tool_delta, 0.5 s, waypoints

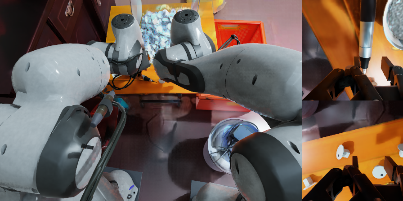R 72 748 424, 1 100 0, -96 1 27, 49. L -96 755 456, 5 100 8, 39 -9 92, 42. Camera 1310, -7 92 38, 100 7 0

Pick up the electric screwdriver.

R500500500500500500501 L501499546500500500499
